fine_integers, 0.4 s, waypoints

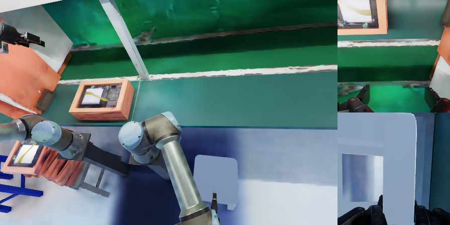R -165 -580 394, 100 -5 0, 0 0 100, 41. L 375 277 1149, 48 0 -88, 2 100 1, 88. Camera -253 -540 1612, 47 22 -86, 10 -98 -19
-16461,-57981,39363,12371,11736,11675,4148,37460,27687,114891,279,26399,124,8759

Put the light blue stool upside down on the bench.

-16440,-57949,41052,12371,11736,11675,164,37461,27687,114896,279,26399,124,8760
